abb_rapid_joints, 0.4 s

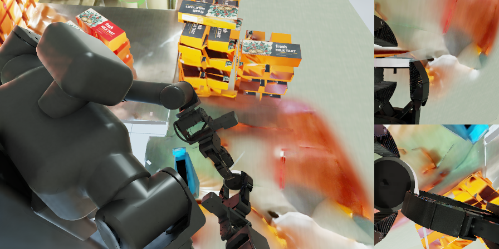R joints 14 -63 37 -103 15 -11 -12, 349 -210 155, 70 56 -43, 64 -25 72, 83. L joints -36 15 -59 -95 73 54 18, 345 -183 200, 13 -71 -70, -70 -56 44, 57. Camera -30 -362 1115, 37 39 -85, 73 -68 0
T_ROB_R: MoveAbsJ [14.5,-63.5,36.9,-102.6,15.2,-10.6,-12.5], vmax, fine, tool0;
T_ROB_R: g_MoveTo 83.5;
T_ROB_L: MoveAbsJ [-35.7,15.0,-59.1,-95.3,73.5,54.4,18.1], vmax, fine, tool0;
T_ROB_L: g_MoveTo 56.6;

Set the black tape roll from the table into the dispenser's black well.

T_ROB_R: g_MoveTo 42.3;
T_ROB_L: MoveAbsJ [-36.1,14.4,-60.0,-93.8,72.8,53.5,17.5], vmax, fine, tool0;
T_ROB_L: g_MoveTo 56.2;
